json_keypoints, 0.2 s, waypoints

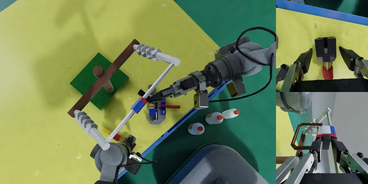R 503 4 417, 35 93 8, -7 -6 100, 25. L 449 161 25, -1 -15 -99, -25 96 -14, 58. Camera 463 91 957, 14 -13 -98, -67 -74 0
{"right": {"points": [460.6, -107.6, 407.2, 504.3, 5.7, 394.3, 501.0, 3.1, 439.0]}, "left": {"points": [449.9, 178.3, 143.3, 439.4, 198.1, 19.2, 459.1, 123.4, 30.1]}}

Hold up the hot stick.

{"right": {"points": [460.2, -107.4, 407.2, 504.0, 5.8, 394.2, 500.7, 3.3, 439.0]}, "left": {"points": [449.3, 181.1, 169.2, 438.9, 201.2, 45.0, 458.5, 126.5, 55.8]}}
